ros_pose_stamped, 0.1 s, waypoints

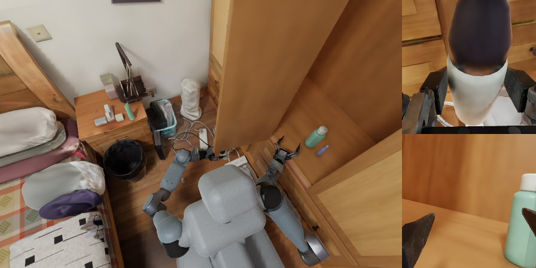R 218 -564 620, 49 -82 31, -87 -45 20, 94. L 404 -256 355, -18 -96 -22, -98 20 -8, 54. Camera -100 143 1632, 47 -21 -86, -40 -92 0
right_pose: {position: {x: 0.2180, y: -0.5639, z: 0.6203}, orientation: {x: 0.540, y: -0.235, z: 0.658, w: 0.469}}
right_gripper: {position: 0.0941}
left_pose: {position: {x: 0.4043, y: -0.2561, z: 0.3547}, orientation: {x: 0.473, y: -0.620, z: 0.418, w: 0.466}}
left_gripper: {position: 0.0538}

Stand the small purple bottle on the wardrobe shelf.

right_pose: {position: {x: 0.2237, y: -0.5235, z: 0.5973}, orientation: {x: 0.565, y: -0.181, z: 0.669, w: 0.449}}
right_gripper: {position: 0.0947}
left_pose: {position: {x: 0.3978, y: -0.2811, z: 0.3800}, orientation: {x: 0.450, y: -0.625, z: 0.421, w: 0.479}}
left_gripper: {position: 0.0136}
